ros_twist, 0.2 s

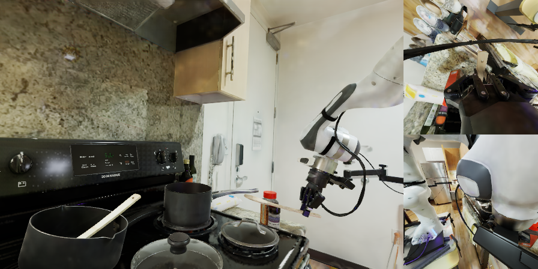R 344 -381 33, 30 14 -94, -43 90 0, 24. Camera 349 513 295, 45 -89 2, -89 -45 5

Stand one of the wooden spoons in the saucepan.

twist: {linear: {x: 0.001, y: -0.001, z: 0.000}, angular: {x: 0.02, y: 0.02, z: 0.01}}
gripper: {position: 0.000}
